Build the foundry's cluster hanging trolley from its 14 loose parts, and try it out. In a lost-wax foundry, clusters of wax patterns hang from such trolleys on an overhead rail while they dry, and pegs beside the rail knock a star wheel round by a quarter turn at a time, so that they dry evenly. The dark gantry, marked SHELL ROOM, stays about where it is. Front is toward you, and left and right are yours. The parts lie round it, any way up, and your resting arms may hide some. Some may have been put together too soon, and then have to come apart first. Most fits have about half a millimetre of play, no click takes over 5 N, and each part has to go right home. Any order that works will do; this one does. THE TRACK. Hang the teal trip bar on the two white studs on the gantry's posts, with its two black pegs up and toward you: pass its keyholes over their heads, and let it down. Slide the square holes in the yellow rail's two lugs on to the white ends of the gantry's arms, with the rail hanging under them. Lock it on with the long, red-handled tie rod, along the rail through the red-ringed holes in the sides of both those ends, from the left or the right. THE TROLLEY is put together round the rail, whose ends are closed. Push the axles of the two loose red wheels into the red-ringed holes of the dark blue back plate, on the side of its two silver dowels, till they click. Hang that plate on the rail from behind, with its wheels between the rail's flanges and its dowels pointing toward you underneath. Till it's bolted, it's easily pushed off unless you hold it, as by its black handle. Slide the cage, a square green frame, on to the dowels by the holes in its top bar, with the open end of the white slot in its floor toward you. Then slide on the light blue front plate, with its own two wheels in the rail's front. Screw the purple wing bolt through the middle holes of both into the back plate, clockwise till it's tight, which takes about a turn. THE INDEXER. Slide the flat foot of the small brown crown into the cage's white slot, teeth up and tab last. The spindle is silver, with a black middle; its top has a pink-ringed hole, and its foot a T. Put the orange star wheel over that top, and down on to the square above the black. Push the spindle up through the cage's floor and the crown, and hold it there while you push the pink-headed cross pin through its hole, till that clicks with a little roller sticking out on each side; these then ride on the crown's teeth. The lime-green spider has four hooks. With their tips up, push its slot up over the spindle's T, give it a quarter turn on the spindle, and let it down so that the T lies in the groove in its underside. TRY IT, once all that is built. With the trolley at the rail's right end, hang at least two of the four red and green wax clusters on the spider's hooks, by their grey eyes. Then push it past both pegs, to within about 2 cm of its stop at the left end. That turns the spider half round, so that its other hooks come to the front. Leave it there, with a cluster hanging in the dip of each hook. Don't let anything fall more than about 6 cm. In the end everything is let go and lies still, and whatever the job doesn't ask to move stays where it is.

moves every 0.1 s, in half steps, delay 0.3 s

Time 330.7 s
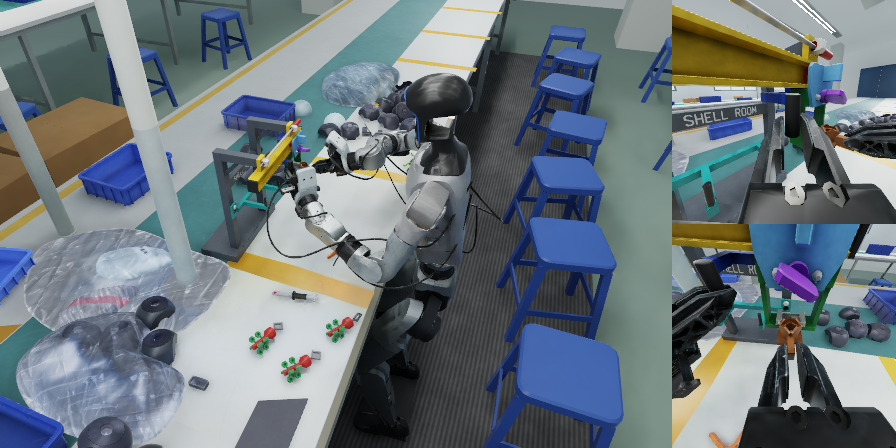C539 R482675526409534524524496597008e546669555 L468664515456468584588501547014e524693447

R495484503495504507493
R494482501497502508493
R493482503497504508493
R495484503497502506493
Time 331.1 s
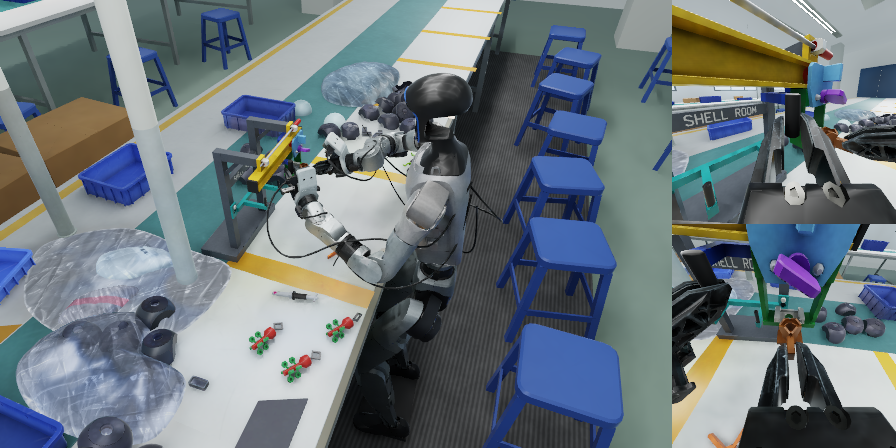C539 R483676527410535527527494596008e544669554 L468664515456468584588501547014e524693447

R497492504
R500496502
hold
hold
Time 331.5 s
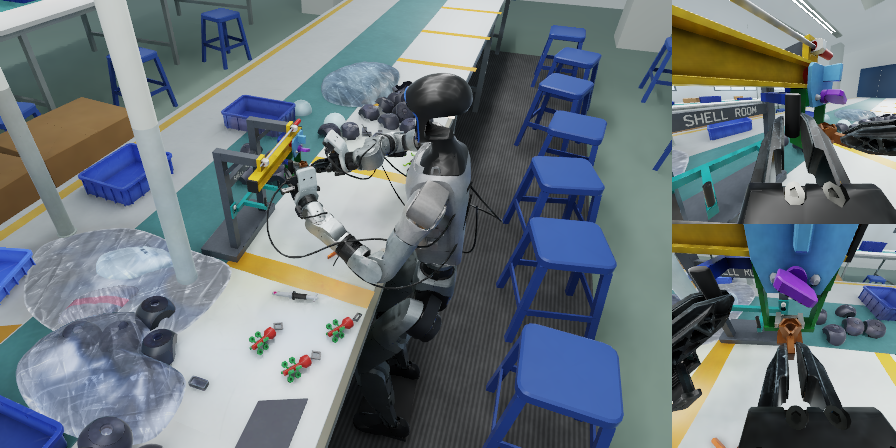C539 R482673527410533528528497596008e544669554 L468664515456468584588501547014e524693447

R498500500498500502493
R496502499497500504493
R496502499
R496504499
R498506500
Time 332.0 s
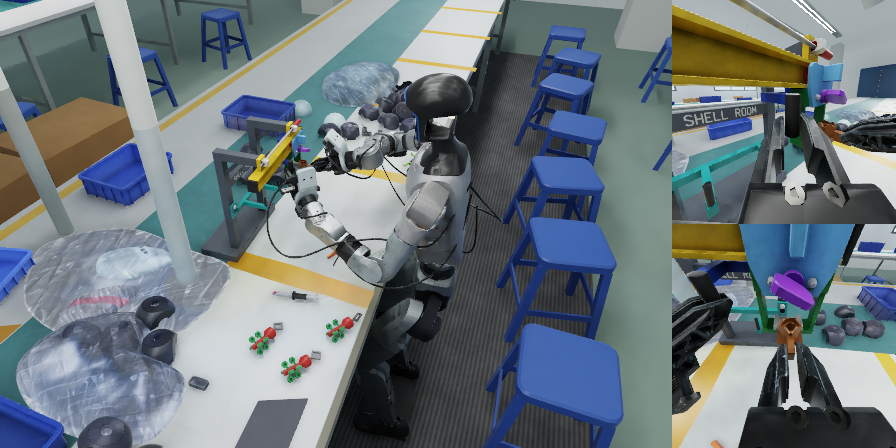C539 R482673527410533528528497596008e544669554 L468664515456468584588501547014e524693447

R498506502
R498506500
R500506500
R500504500
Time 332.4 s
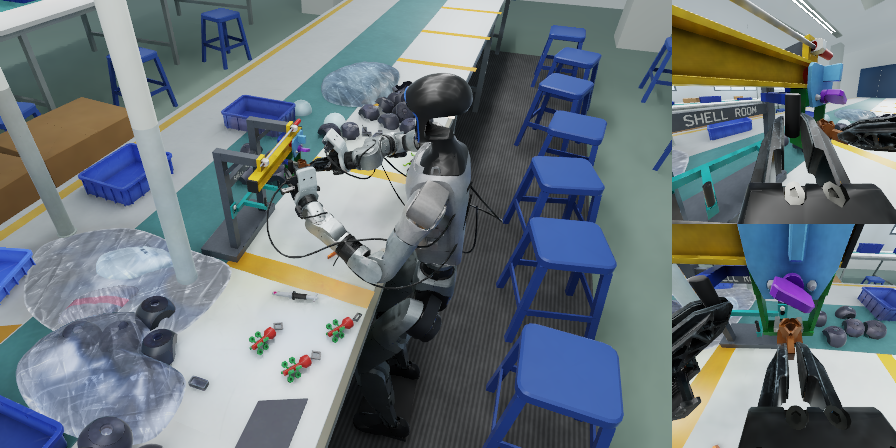C539 R481673527409531528529499596008e544669554 L468664515456468584588501547014e524693447

R500504500
R500504500
R500504500
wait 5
R498502500
R496502499
R494502501
R492500501
R490498501
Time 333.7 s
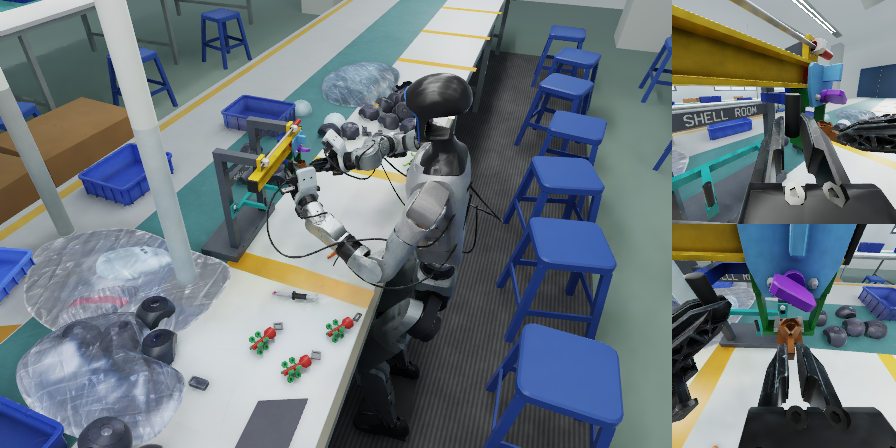C539 R481674528409532528529498596008e544669554 L468664515456468584588501547014e524693447

R488498502
R490500503
R492500503
R492500503
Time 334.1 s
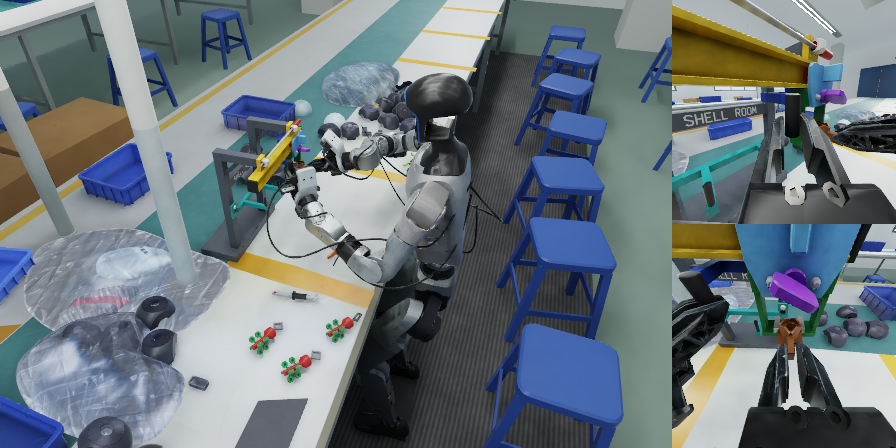C539 R479674528409532527528498596008e544669554 L468664515456468584588501547014e524693447

R492500503
R492500503
R492500503
R492500503
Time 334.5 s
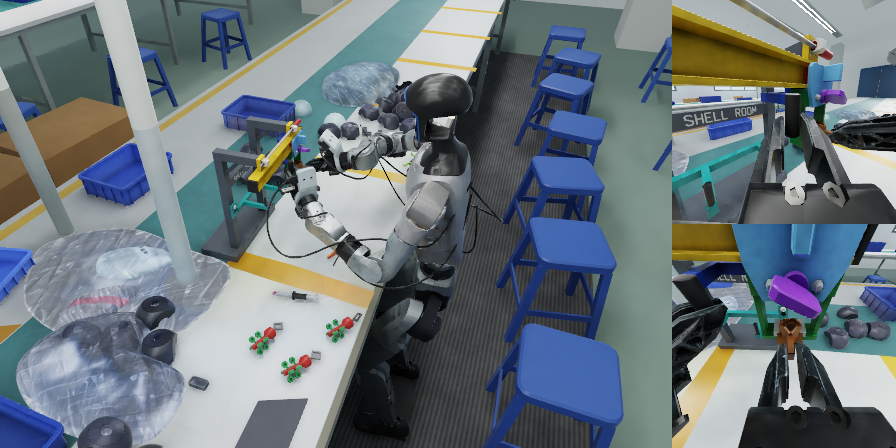C539 R478674528409532527528499596008e543669554 L468664515456468584588501547014e524693447

R493500503
R492500503
R489500505
R492500503
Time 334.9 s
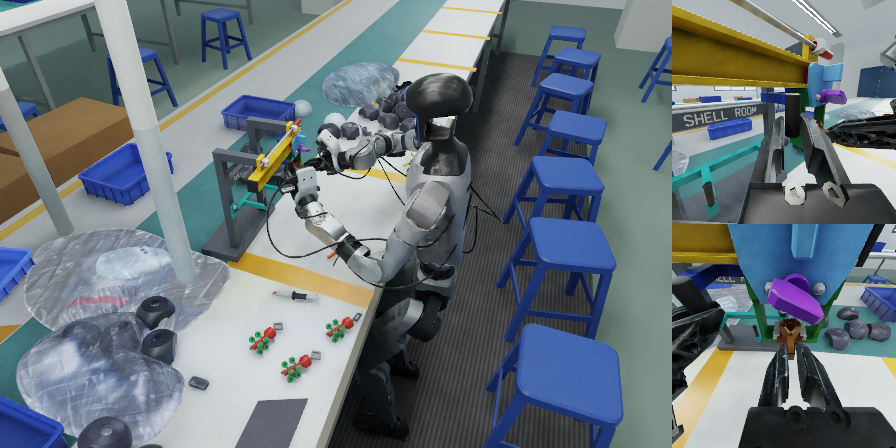C539 R477674528409532527528499596008e543668554 L468664515456468584588501547014e524693447

R493500503
R492500503
R492500503
R492500503
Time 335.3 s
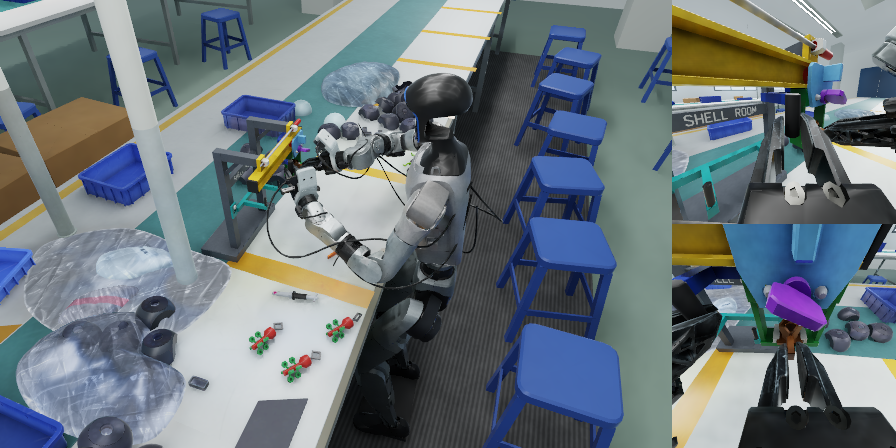C539 R475674529409532527528499596008e542668553 L468664515456468584588501547014e524693447

R496500501
hold
R500500500
hold
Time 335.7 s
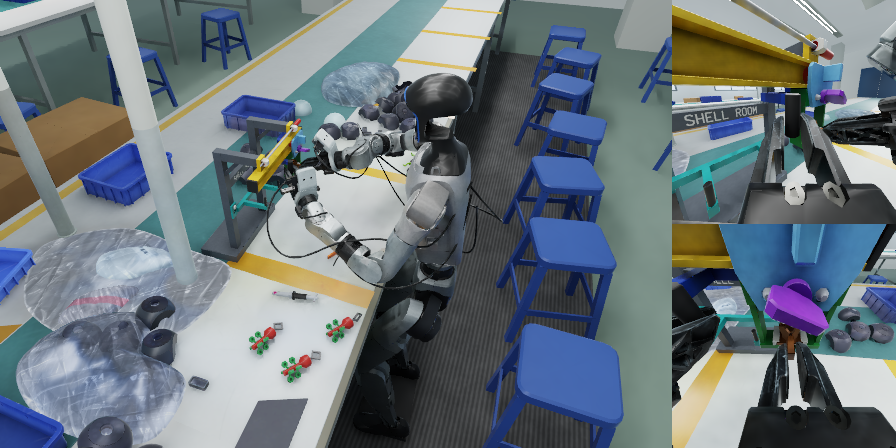C539 R474674529409532527528499596008e542668553 L468664515456468584588501547014e524693447

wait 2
R500500502500500500515 L500500500502500500517
R500500502500500500515 L500500500500500500517
R500500500500500500512 L498500498500498498514
R500494500 L493496493
R500494500 L495494495
R498496500 L495496495
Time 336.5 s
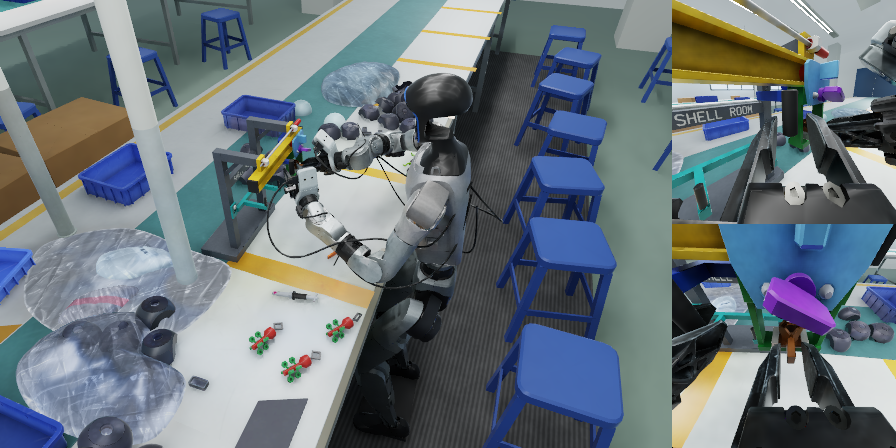C539 R474675529410533527528498596020e542668553 L470665516458468585589501545029e524693447

R498496498 L497498495
L498498498
L498498498
hold
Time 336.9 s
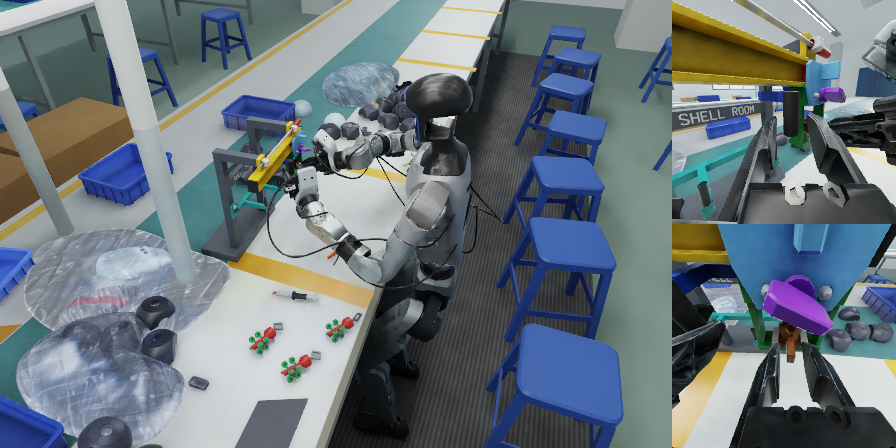C539 R474674529409533527528498596021e542668553 L469665516457469584589500546030e524693447

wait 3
R516500498
R531500494
R543496498500498498505
R543494508501498496505
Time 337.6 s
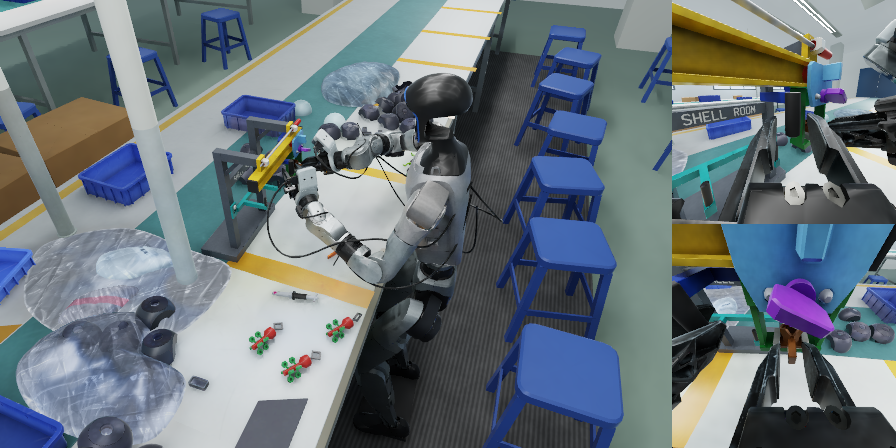C539 R474674529409532527528498596021e542668553 L469664515456468584589500546030e524693447

R548492529497500493500
R550494544493500491500
R560496571485502494500
R566496586474502498500
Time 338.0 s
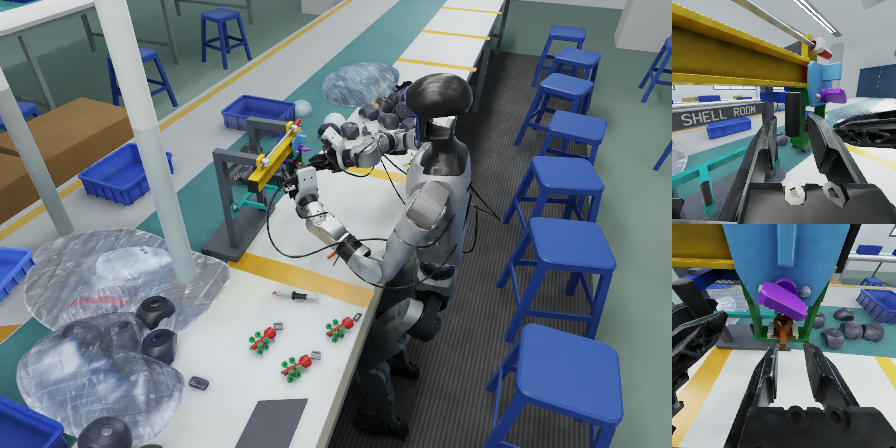C539 R481672530409532528529497596025e547667556 L469664515456468584589500546030e524693447

R572496601467504505500
R568484601464504513500
R564474602467506521500
R556456605470506528500e623482457
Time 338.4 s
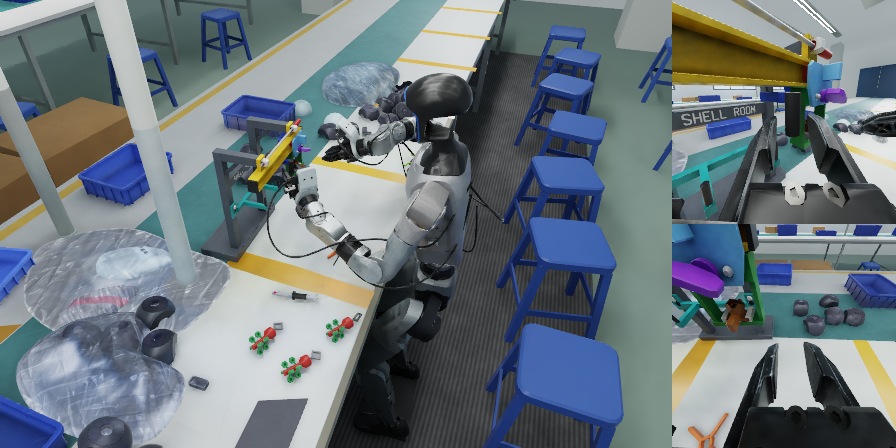C539 R493675546413540529533503594025e566660563 L469664515456468584589500546030e524693447

R558452614476508529500
R570470617481506519500
R585494611480506511500
R594506606479506505500
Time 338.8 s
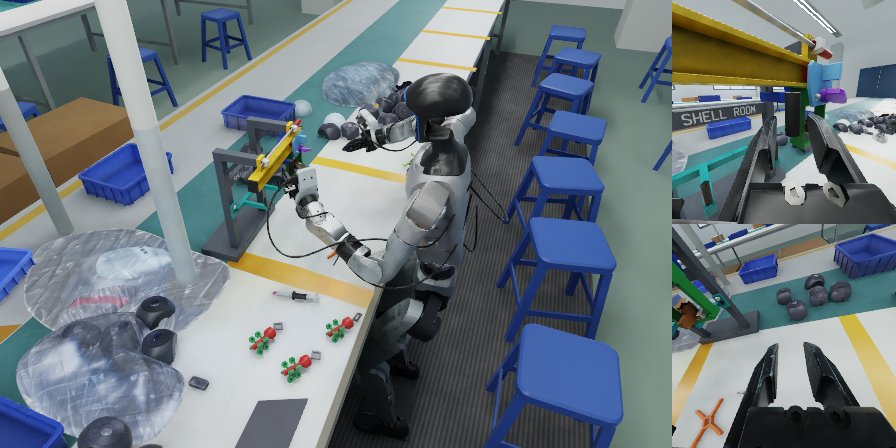C539 R507677565413542526538525589025e592651560 L469664515456468584589500546030e524693447

R605516600478506499500
R609522597478506497500e516502486
R618534590481506491500e507504493
R626546581482504485500
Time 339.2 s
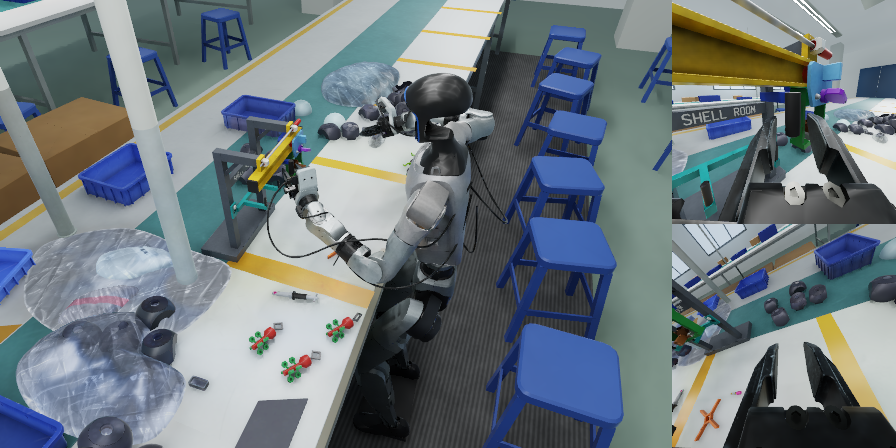C539 R522676583411539524539539583025e603652553 L469664515456468584589500546030e524693447

R632562566487504478500
R632570553490506474500
R631588529494508469500
R629594517501510464500
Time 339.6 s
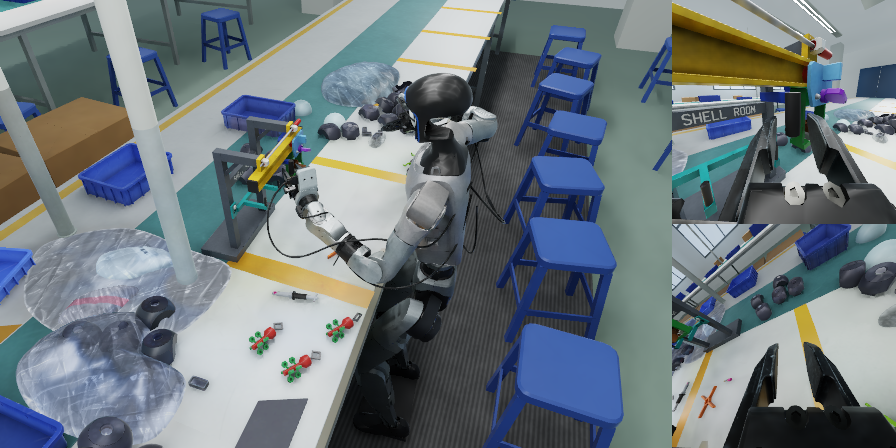C539 R543683600413545521543546578025e605652551 L469664515456468584589500546030e524693447

R626596496511518463500
R623594485519526464500
R609582475529534468500
R589566474536538473500
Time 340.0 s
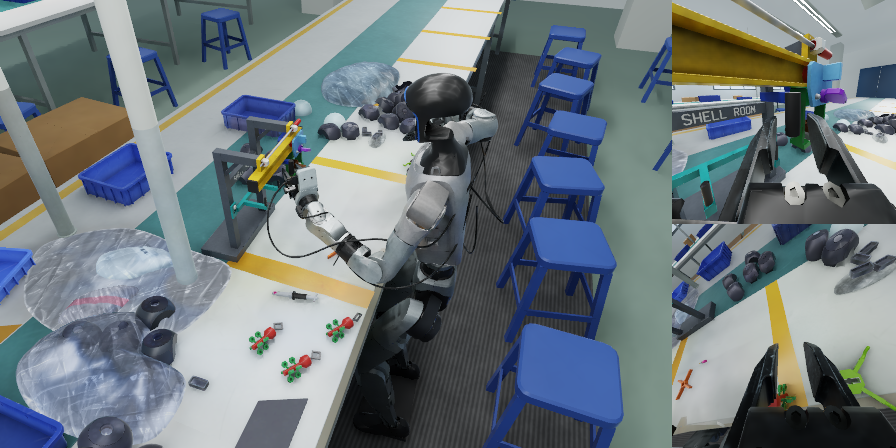C539 R561696603422557525553540575025e606653550 L469664515456468584589500546030e524693447

R564544477533532481500
R543526484528524486500
R525510494518512490500
R519504495507506493500
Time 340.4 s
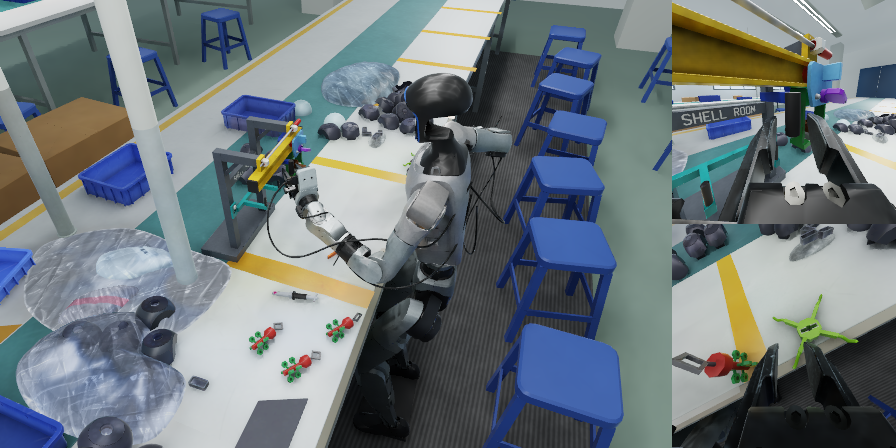C539 R579712599441562552575517564025e614659537 L469664515456468584589500546030e524693447

R514498498
R515500496
R517500496
R517500496
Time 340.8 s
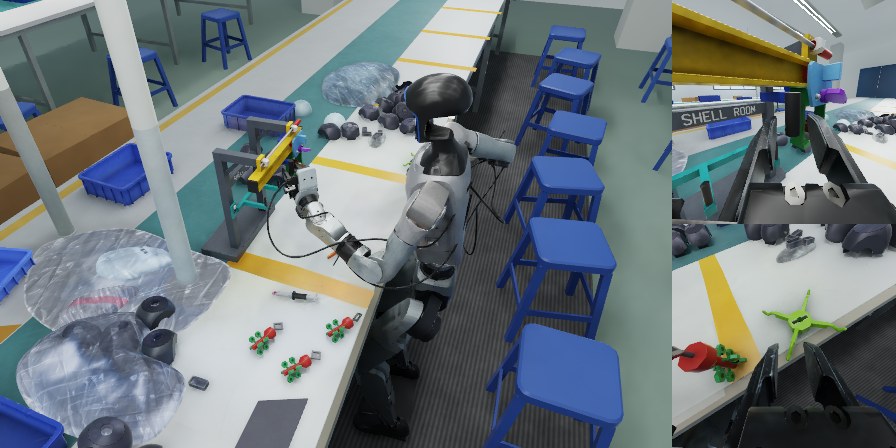C539 R580713598445558560578510562025e615662531 L469664515456468584589500546030e524693447

R513500496
R507500497
hold
hold
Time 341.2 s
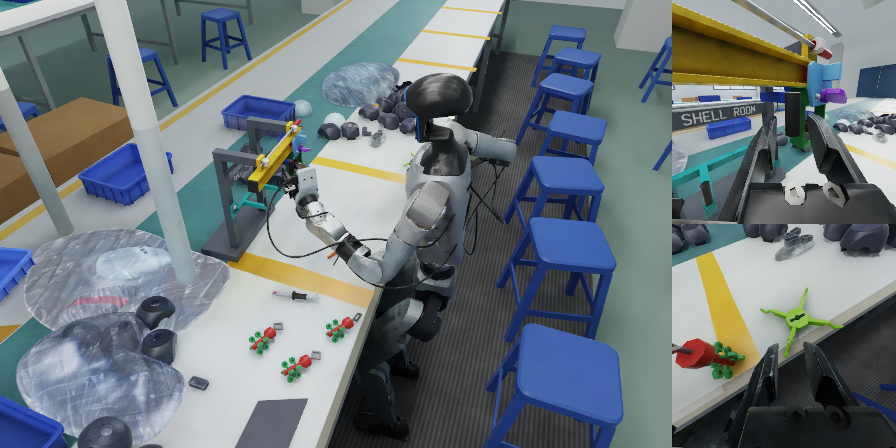C539 R581713598446559560578509561025e615662531 L469664515456468584589500546030e524693447

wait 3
R495514505
R490530511
R485538520
R484538524
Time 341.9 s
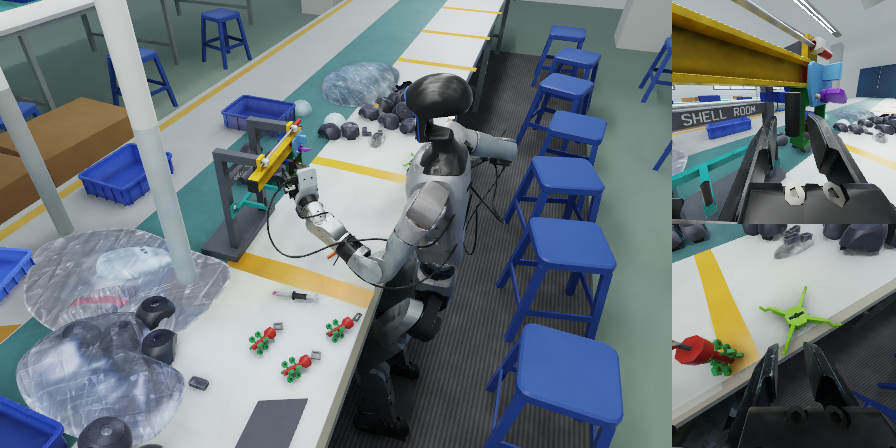C539 R582713598446560560578509561025e615662531 L469664515456468584589500546030e524693447

R485530522
R490526517
R495516509
R497508504
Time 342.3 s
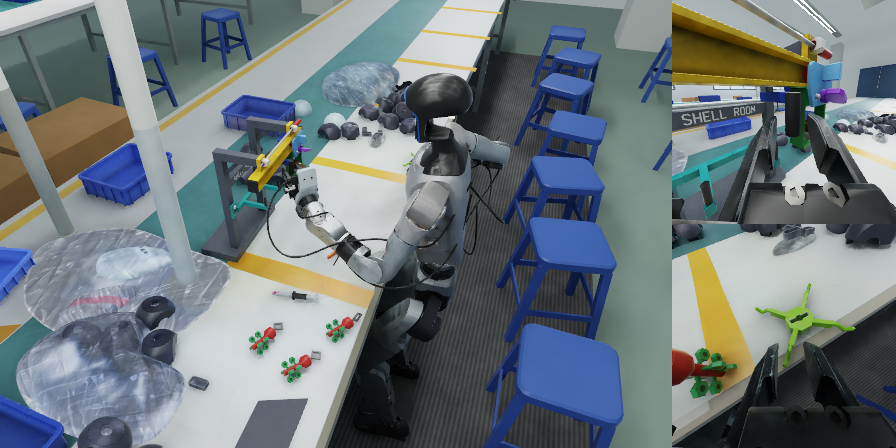C539 R578718601446559560579510561025e612666534 L469664515456468584589500546030e524693447

R498502500502498498475
R496500499502498498475
R496502499502498500487
R496502499500498500495
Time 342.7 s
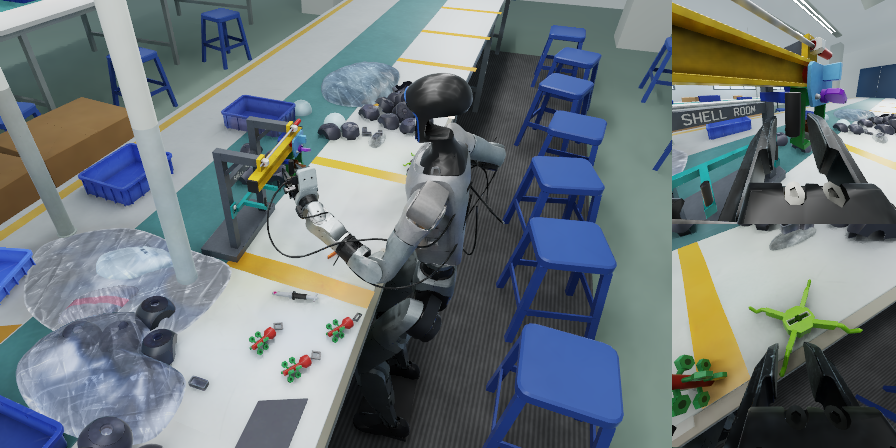C539 R578721603447560560579509560019e610668536 L469664515456468584589500546030e524693447

R498502500500498500495
R498500500500498500495
hold
hold
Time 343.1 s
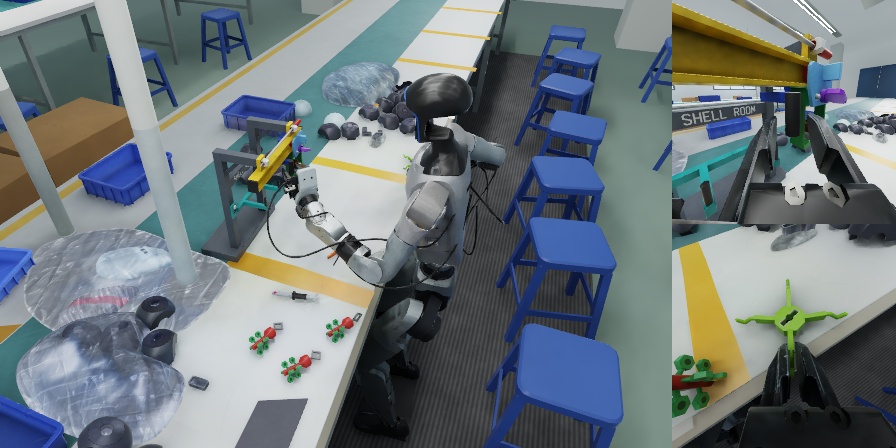C539 R578721603447559560579509561006e610668536 L469664515456468584589500546030e524693447

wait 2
L508504487
L514510472
L520510458
L522506457
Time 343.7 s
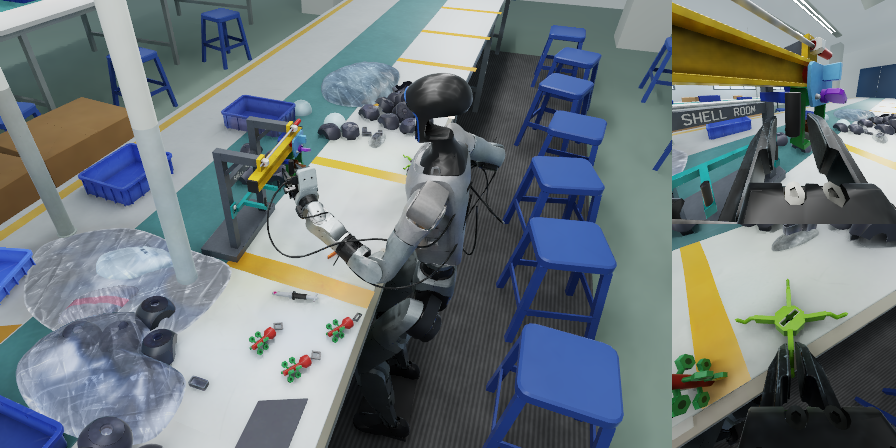C539 R577721603446559560578508562006e610668536 L469665515456469584589500546030e525693446

L529520466490506503500
L536534475475510503500
L537546497458518500500
L536554515448524499500
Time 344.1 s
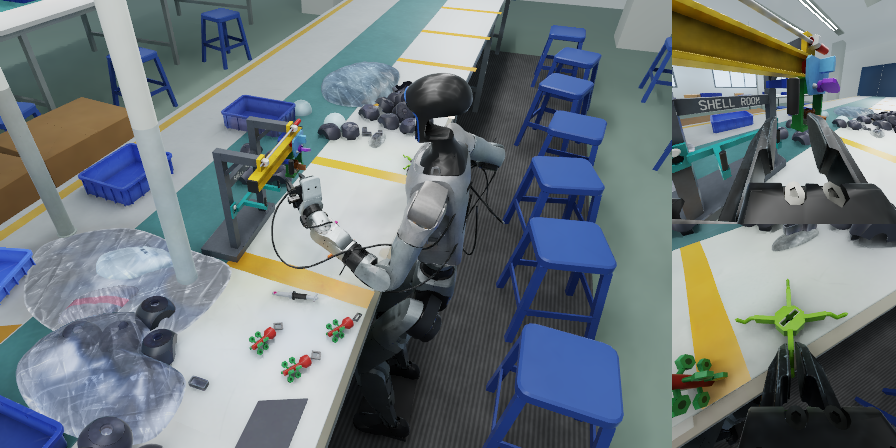C539 R577721603446559560578509562006e610668536 L472669509455470584588500547030e528694441

L538566532438528495500
L540574534432530494500
L540580532428530494500
L538586528426530493500
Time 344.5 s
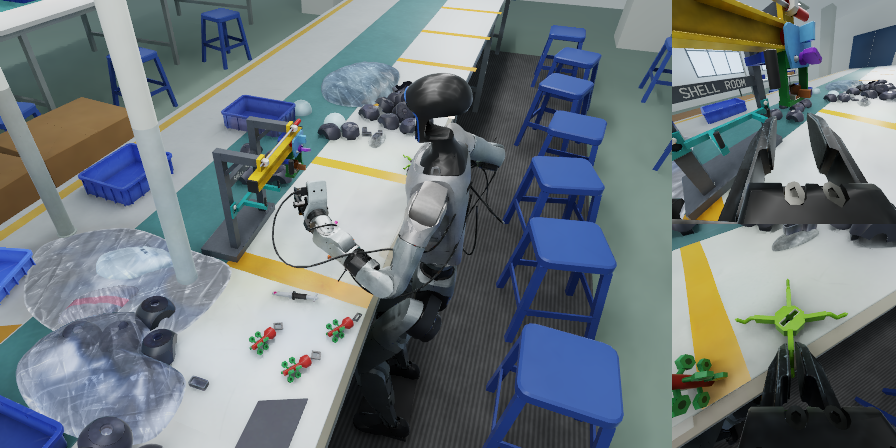C539 R577721603446559560578508562006e610668536 L478676508465492593593512536030e527691434

L539588526426528495500
L535590523424528495500
L534590519424526495500
L530590516424524495500
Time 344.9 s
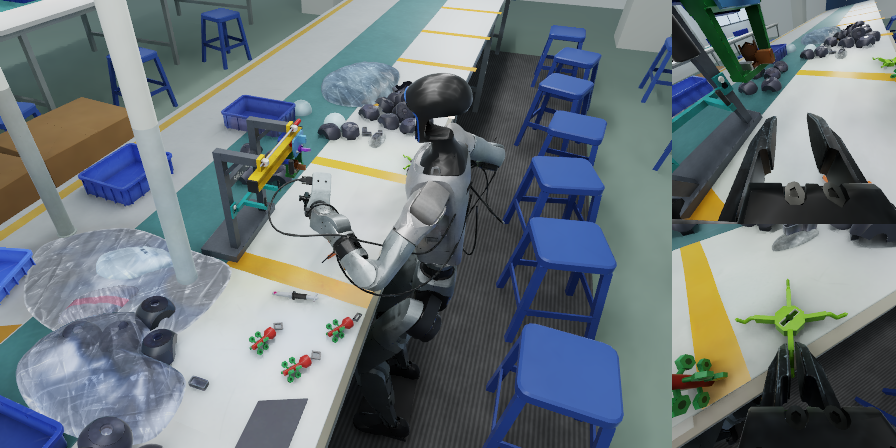C539 R577721603446559560578508562006e610668536 L486689516487536592598520506030e516682435

L527586512428522496500
L521582509432520498500
L515574506436518499500
L511568506437516501500
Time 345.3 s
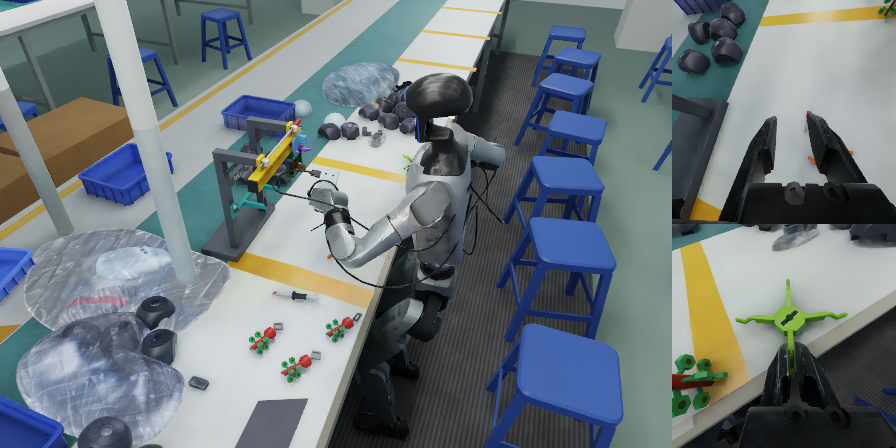C539 R577721603446559560578508562006e610668536 L493701521503567574597516482030e507674445

L504554503449512503500
L496542499461508502500
L486522496479502503500
L484506498492498503500
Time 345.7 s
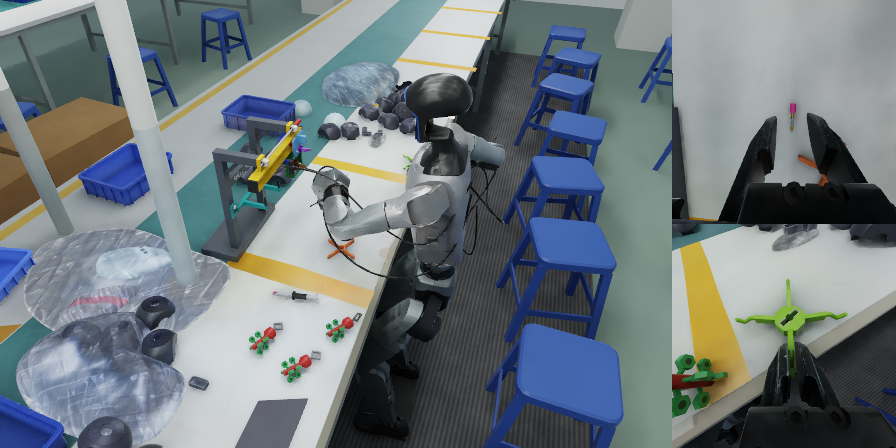C539 R577721603446559560578508562006e610668536 L500712524513589544593505463030e503667461

L484496498
L486492502
L488492502
L488492502
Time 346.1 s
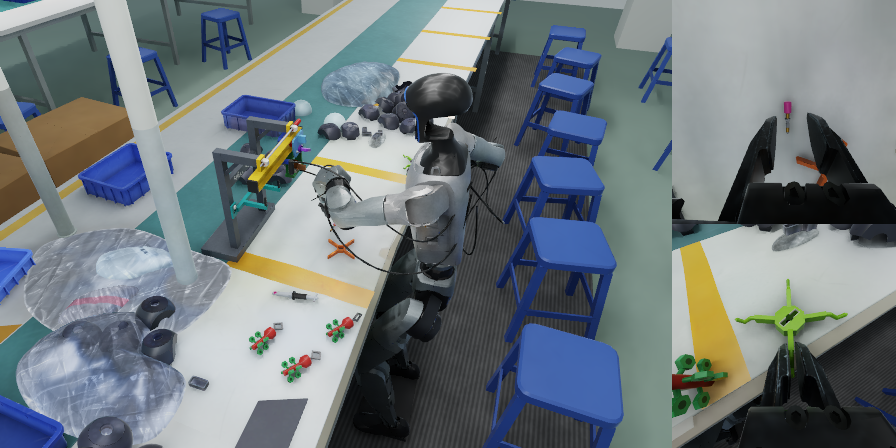C539 R577721603446559560578508562006e610668536 L500717523514594531591499459030e505665468

L490494503
L492496503
L496496501
hold
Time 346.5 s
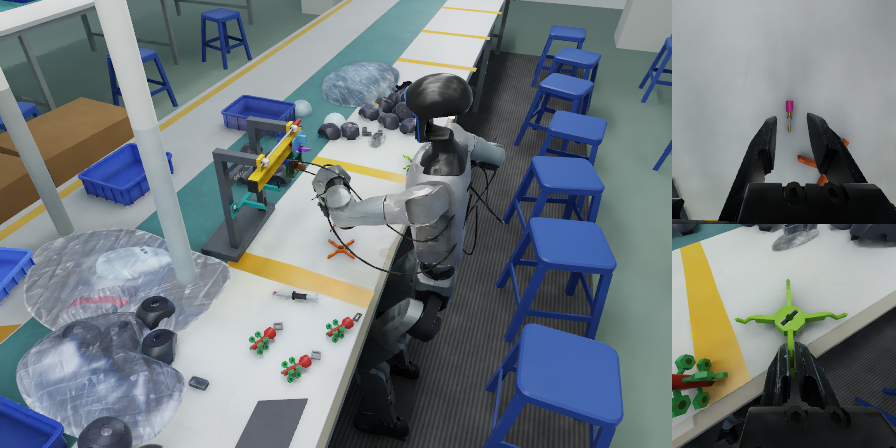C539 R577721603446559560578508562006e610668536 L499717523513594531592500460030e505665468

hold
hold
hold
L504512503
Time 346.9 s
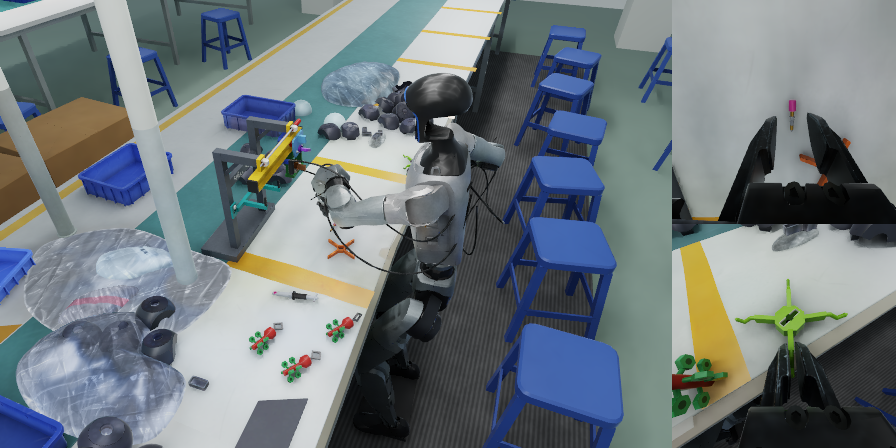C539 R577721603446559560578508562006e610668536 L499716524513594532592501461030e505665468

L507524507502502500500
L509534509
L508538511
L505534507
L503530505
L502520500
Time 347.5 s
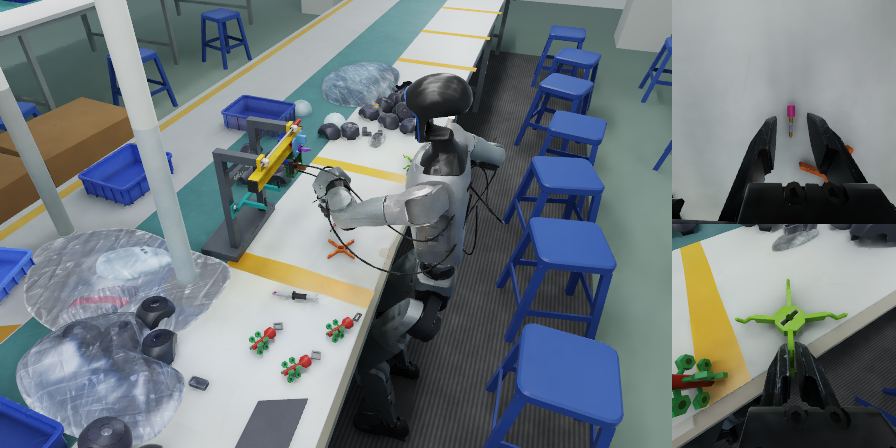C539 R577721603446559560578508562006e610668536 L500719525513594533592501460030e506666469

L500514498
L504508499498502500471
L505508497498500500471
L505508497498500500484
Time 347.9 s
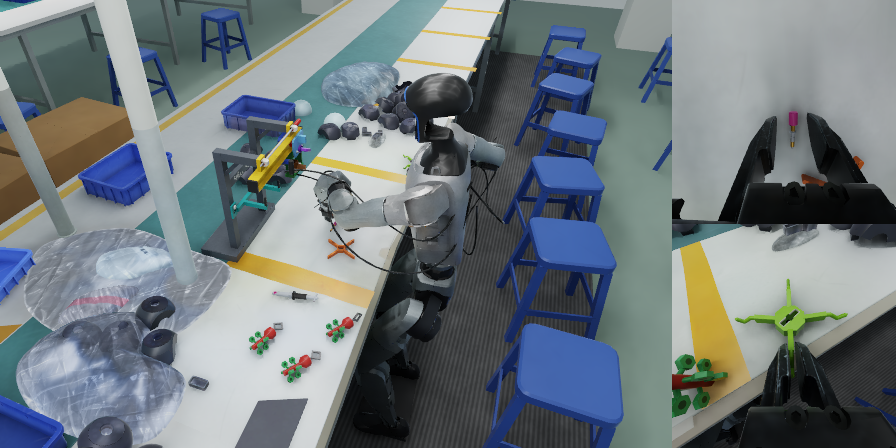C539 R577721603446559560578508562006e610668536 L500723526513594533592501460030e507668470

L504506499498502500491
L505506497498502500492
L503506496498500500492
L503506496
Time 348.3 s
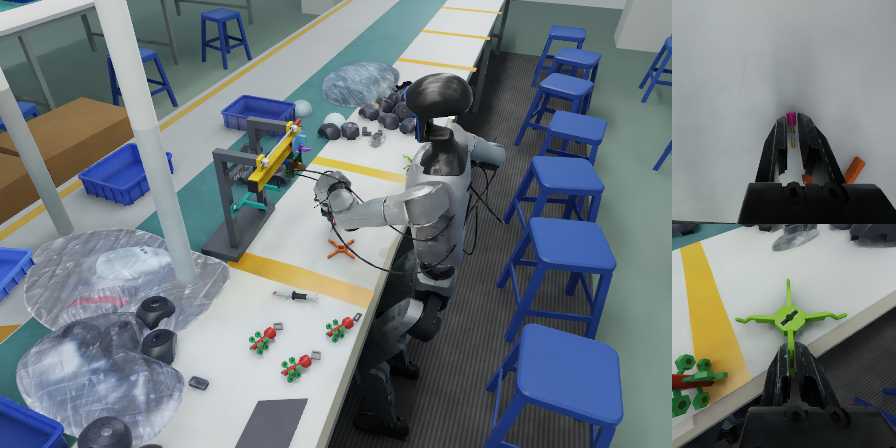C539 R577721603446559560578508562006e610668536 L500723526513594533592501461010e507668470

L503506496
L503506496
L503506496
L503506496
L503506496
L503506496
L503506496
L502494498
L502484498
L500456500501506504492
L497432508507510509492
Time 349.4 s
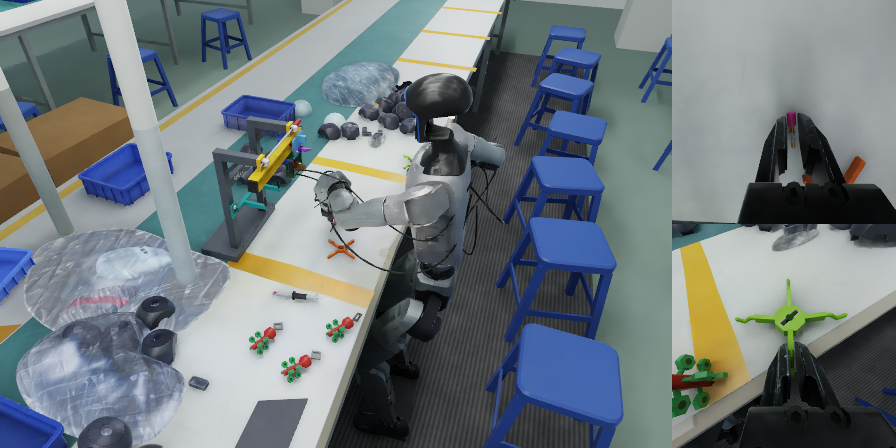C539 R577721603446559560578508562006e610668536 L500723526512594532592502460010e507667470

L493424509515528524492
L492428511519544535492
L493438507518558543492
L497448506516562545492
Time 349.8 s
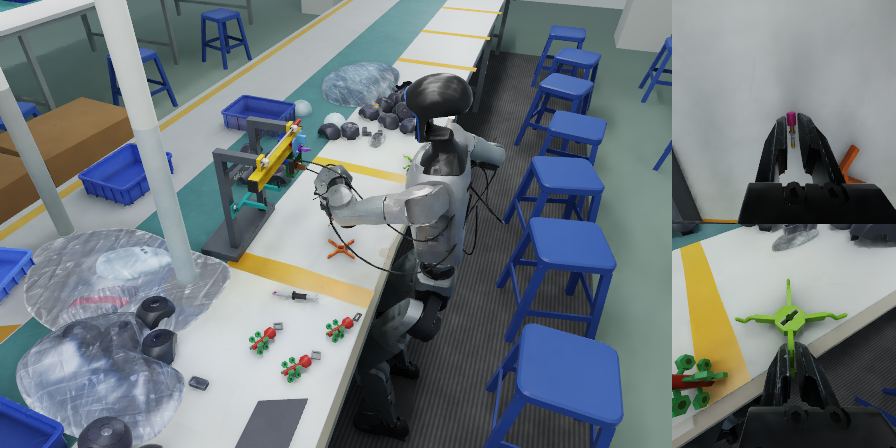C539 R577721603446559560578508562006e610668536 L499715526507594534589509455010e504664468

L502460500510562540492
L507466495507560535492
L510476483501564533492
L514482474498570530492
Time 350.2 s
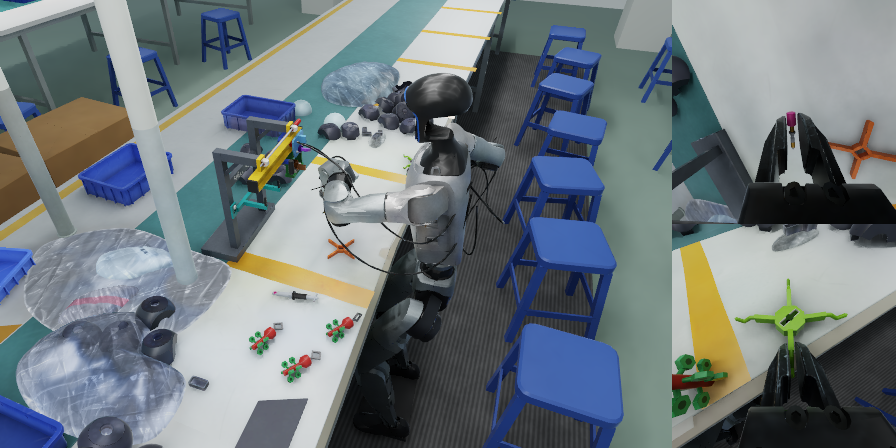C539 R577721603446559560578508562006e610668536 L497706526497591541564533430010e501658462

L516496456492576527492
L520506442486580524492
L519518422479580517492
L519526410474580512492
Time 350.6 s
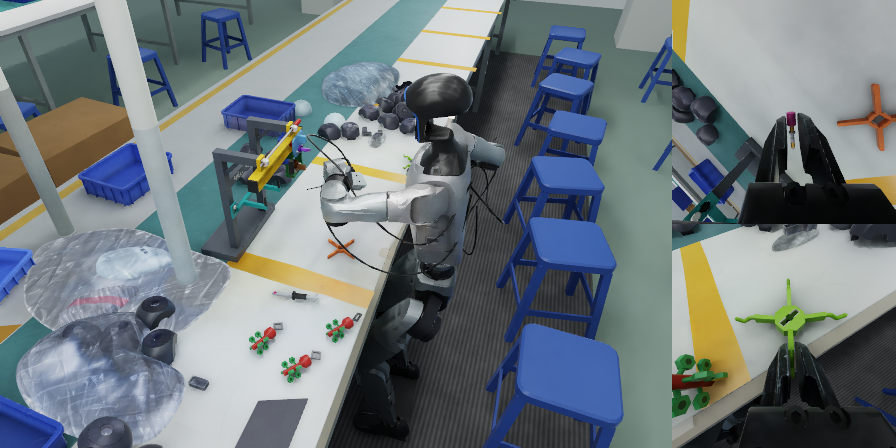C539 R577721603446559560578508562006e610668536 L498704522497591541531540414010e500654457

L512534389467576503492
L504538373462574499492
L500536363459566492492
L496532358457560488492e503510478
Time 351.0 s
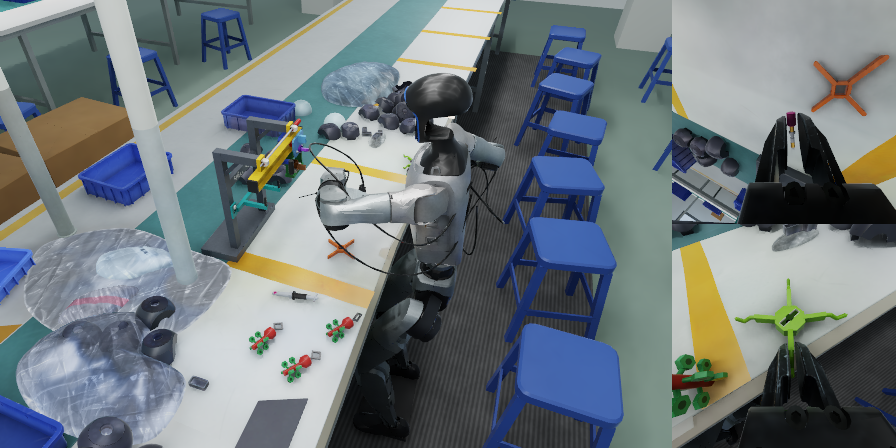C539 R577721603446559560578508562006e610668536 L502708508505596529484529406010e499651450

L491530365460550484492e502516486
L486528375462542482492
L485534419475526488492
L492542456487512492492
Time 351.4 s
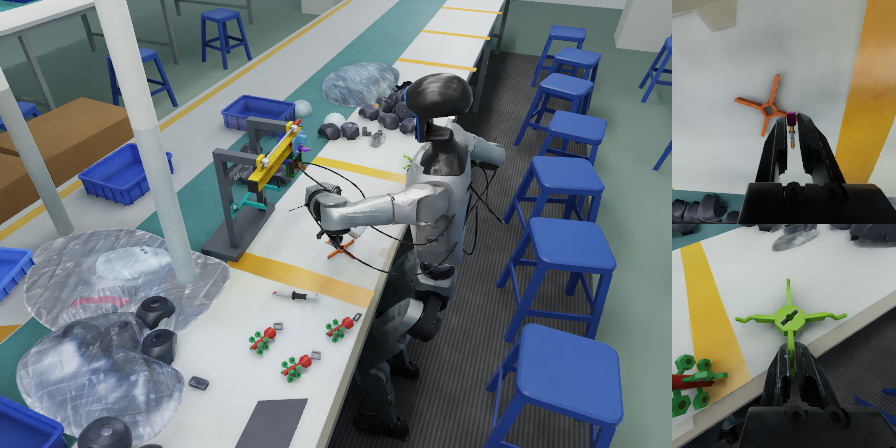C539 R577721603446559560578508562006e610668536 L502715484516599501449509414010e500651446

L496530487
L492508499
L495498503
L497496504
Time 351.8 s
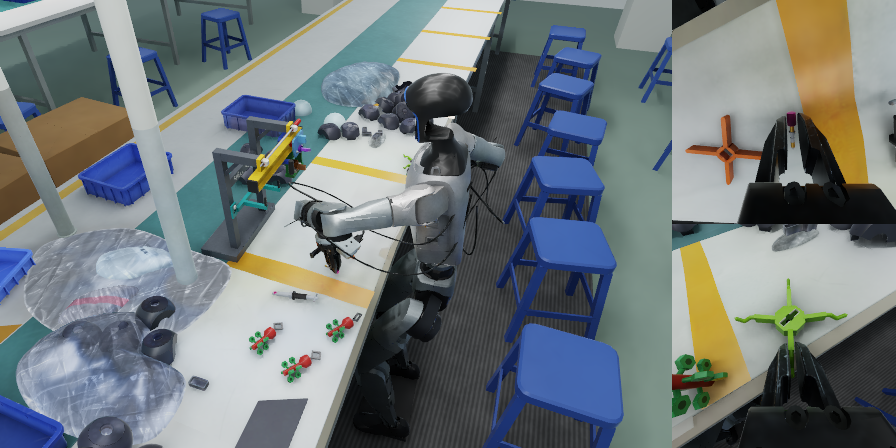C539 R577721603446559560578508562006e610668536 L501722471521596483436501423009e500655446

L497496504
L499496504
L499496504
hold
hold
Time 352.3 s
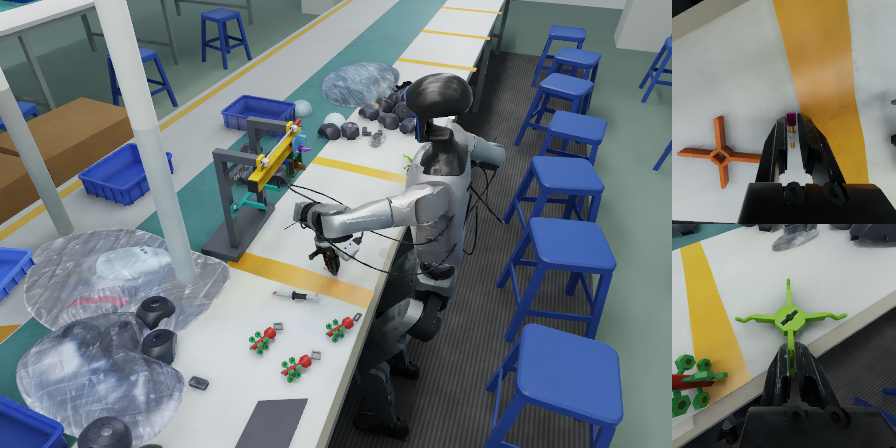C539 R577721603446559560578508562006e610668536 L500722470521596483436500423009e500656446

hold
hold
hold
hold
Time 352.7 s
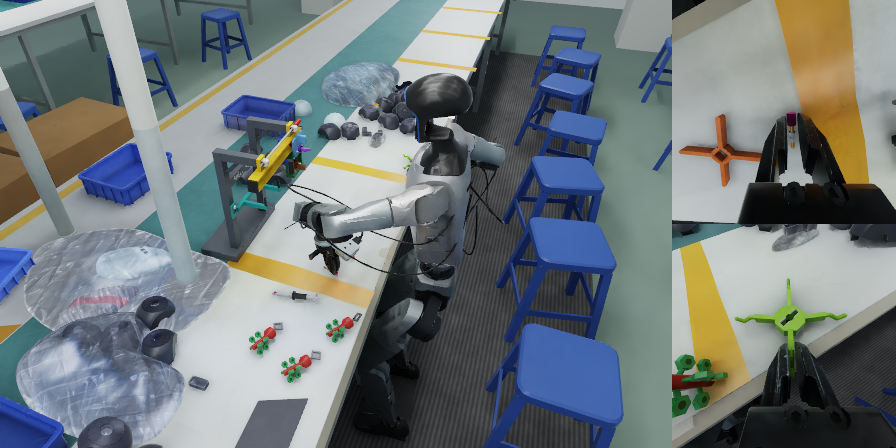C539 R577721603446559560578508562006e610668536 L500722471521596484437501422009e500656446

L498502500
L500504500
L498504500500500500514
L500504498500502500514
L501504496498502500511
L503504496
